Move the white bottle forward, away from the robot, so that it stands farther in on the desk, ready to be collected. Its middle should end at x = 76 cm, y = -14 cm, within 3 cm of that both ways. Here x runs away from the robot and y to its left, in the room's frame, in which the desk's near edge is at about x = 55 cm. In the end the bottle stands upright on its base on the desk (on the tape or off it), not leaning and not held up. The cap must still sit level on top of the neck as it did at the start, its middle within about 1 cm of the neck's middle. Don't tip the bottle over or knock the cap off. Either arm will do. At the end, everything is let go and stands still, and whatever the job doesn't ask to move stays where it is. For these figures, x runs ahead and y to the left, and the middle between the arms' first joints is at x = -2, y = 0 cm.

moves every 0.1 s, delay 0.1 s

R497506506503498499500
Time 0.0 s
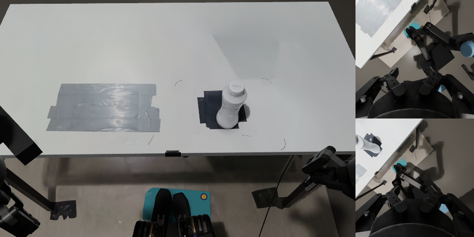C557 R560614278498600500573501432085 L434615278500600497574498433085

R493513511507496497500
R486526522513492495500
R481534528517490494500
R477543537521487492500
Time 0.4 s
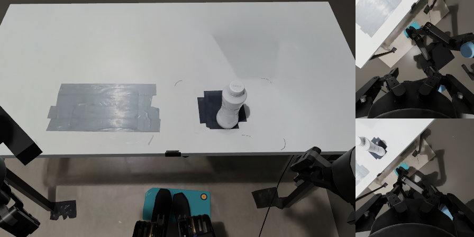C557 R557619284502599511577505437085 L434615278500600497574498433085

R475546541523486491500
R474549545525485490500
R475548545525485490500
R476548547525485490500
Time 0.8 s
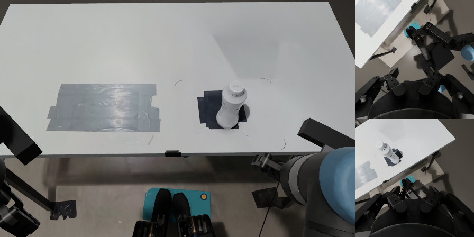C557 R549635300509591541588511454085 L434615278500600497574498433085

R477547548524485490500
R479546551524485490500
R480545552524484489500
R484540552523485490500
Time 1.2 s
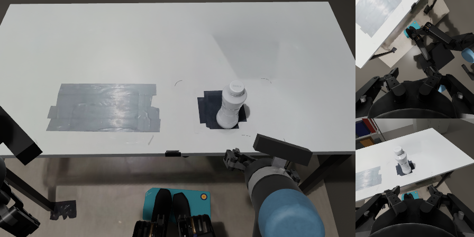C557 R541651318510571569596510475085 L434615278500600497574498433085

R486536550521486491500
R491528543517489493500
R493524537515491494500
R497515527510493496500
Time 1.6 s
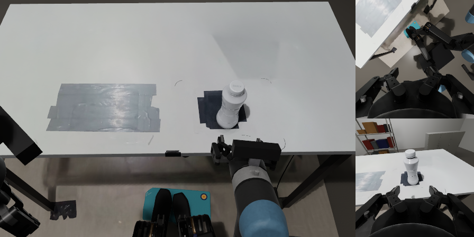C557 R537662336504550586600503493085 L434615278500600497574498433085

R498511520507495497500
R500505509503498498500
R500503504
hold
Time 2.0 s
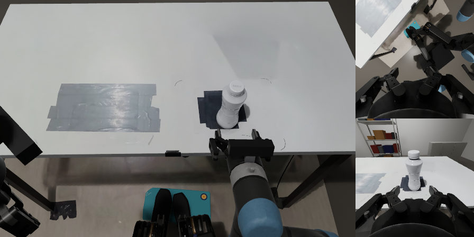C557 R537665343501542591600500499085 L434615278500600497574498433085

R500502500
R500502499
R500502499
R500502499
hold
R499505506
R499508513
R499511524
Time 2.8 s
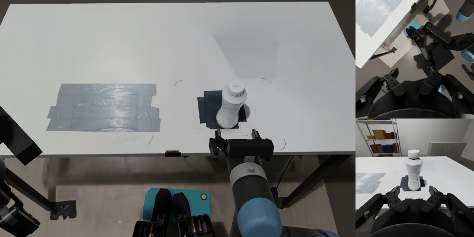C557 R537666344501542591600500499085 L434615278500600497574498433085

R499511530
R499510537
R499509540
R499507536
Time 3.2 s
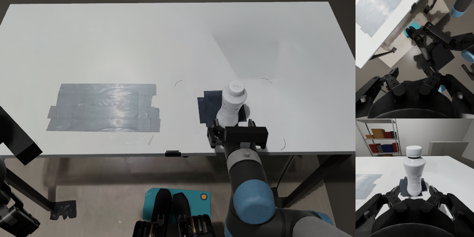C557 R536669353501542591600500499085 L434615278500600497574498433085

R499505530
R499502520
R500501516
R500501510500500500460
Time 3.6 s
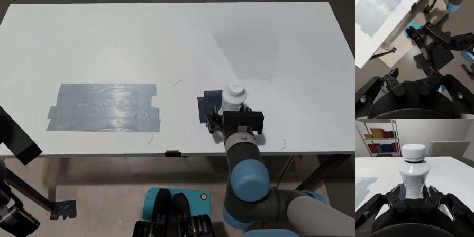C557 R536671364501542591600500499085 L434615278500600497574498433085

R500501507500500500460
R500501503500500500460
R500500502500500500460
R499498501500500500460
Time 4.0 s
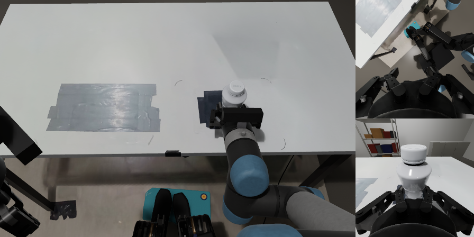C557 R537671367501542591600500499050 L434615278500600497574498433085

R499496501500500500460
R500491501500500501460
R500486502500500501460
R500484504
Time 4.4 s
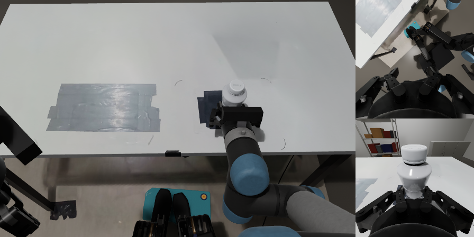C557 R536670367501543590600500499048 L434615278500600497574498433085

R499485506
R500490504
R500493502
R500496500
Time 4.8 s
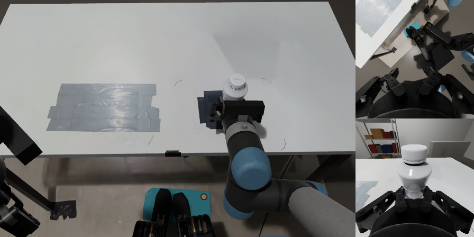C557 R536667369501543590600500499048 L434615278500600497574498433085

R500496501
R500496500
R500497500
hold
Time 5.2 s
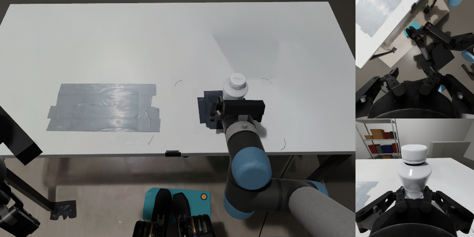C557 R536666369501543590600500499048 L434615278500600497574498433085

hold
hold
R499499506
R499498513
R498497524
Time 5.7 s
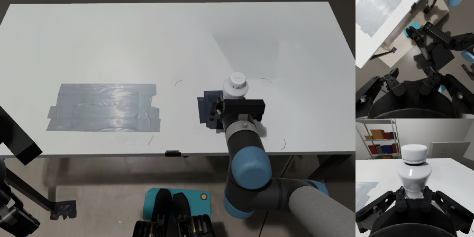C557 R536665370501542591600500499048 L434615278500600497574498433085

R497499530
R496501539
R496504543
R496509539
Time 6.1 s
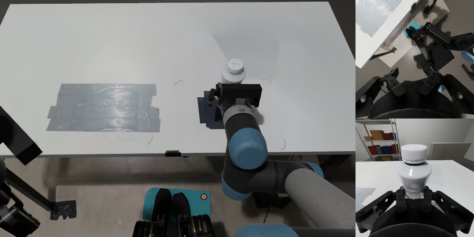C557 R535664381501542591600500499048 L434615278500600497574498433085

R497514531
R498517519
R499518512
R499516504
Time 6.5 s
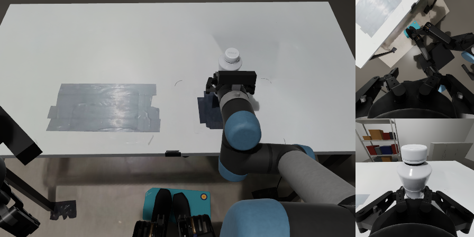C557 R535667392501542591600500499048 L434615278500600497574498433085

R499514502
R499510500
R499509500
R499506500
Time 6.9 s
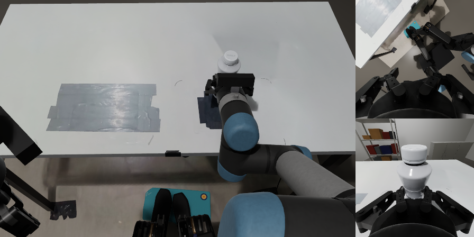C557 R535670392501542591600500499048 L434615278500600497574498433085

R499506500
R500505500
R500505500
R500504500
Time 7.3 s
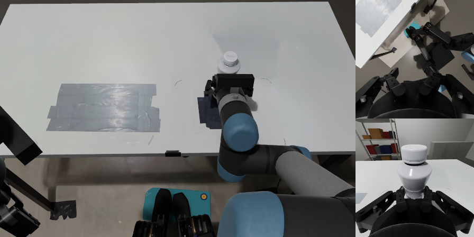C557 R535671392501542591600500499048 L434615278500600497574498433085

R500502500
hold
hold
hold
R500501500500500500520
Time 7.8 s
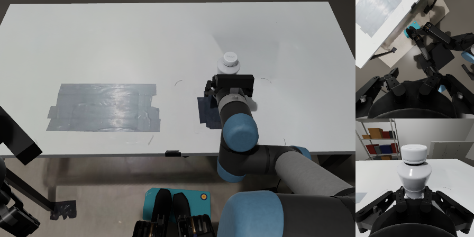C557 R535671392501542591600500499048 L434615278500600497574498433085

R500501500500500500520
R500501500500500500520
R500501500500500500514
hold
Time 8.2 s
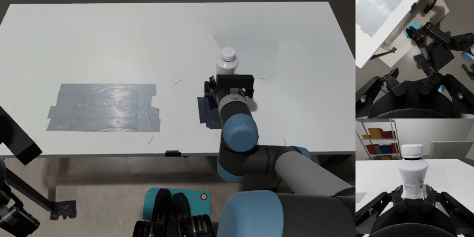C557 R535671392501542591600500499067 L434615278500600497574498433085

hold
hold
hold
hold
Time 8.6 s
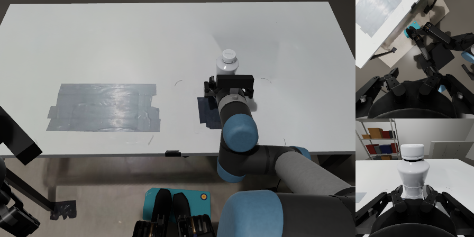C557 R535672392501542591600500499068 L434615278500600497574498433085

hold
hold
hold
R500499494500500500517
R500498488500500500517
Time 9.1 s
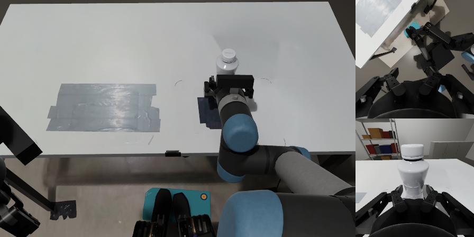C557 R535672392501542591600500499069 L434615278500600497574498433085

R500494475500500500516
R500490467
R500484457
R501481454
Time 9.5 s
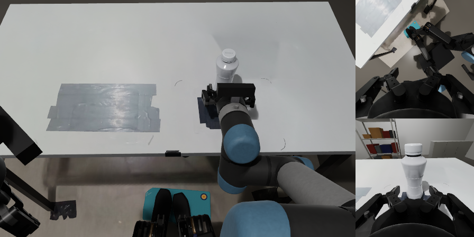C557 R534671383501543590600500499085 L434615278500600497574498433085

R501480459
R501481466
R501484478
R501486483
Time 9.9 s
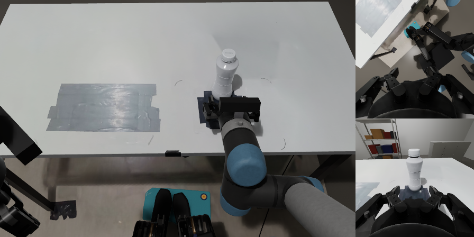C557 R534665369501543590600500499085 L434615278500600497574498433085

R501491493
R501494496
R501497500
R501497500
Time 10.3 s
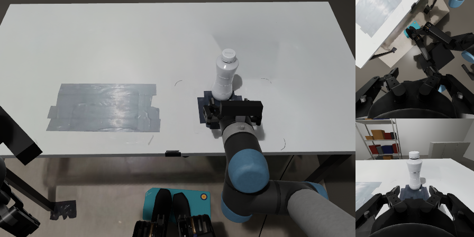C557 R534663366501543590600500499085 L434615278500600497574498433085

R501497500
R501497500
R501497500
hold
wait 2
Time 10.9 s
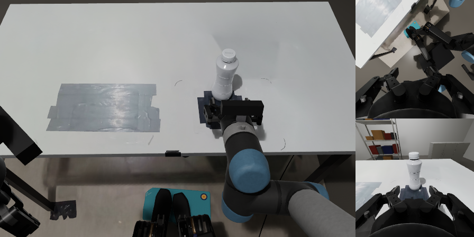C557 R534663366501542591600500499085 L434615278500600497574498433085

hold
hold
hold
hold
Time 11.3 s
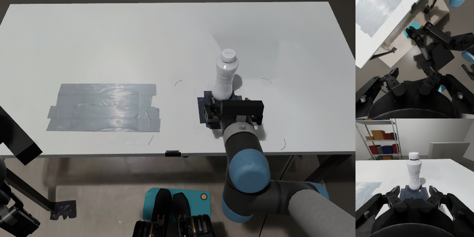C557 R534662366501542591600500499085 L434615278500600497574498433085

hold
hold
hold
hold
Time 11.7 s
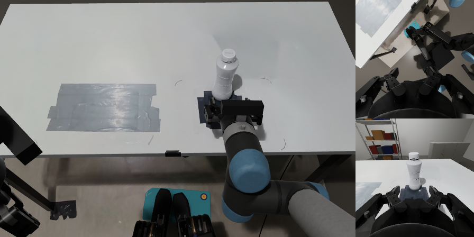C557 R534662366501542591600500499085 L434615278500600497574498433085

hold
hold
hold
hold
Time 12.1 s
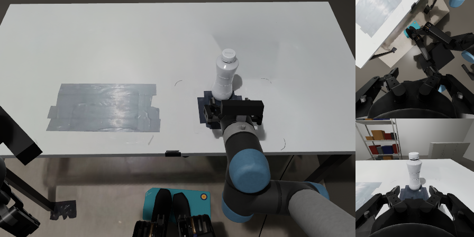C557 R534662366501542591600500499085 L434615278500600497574498433085

done
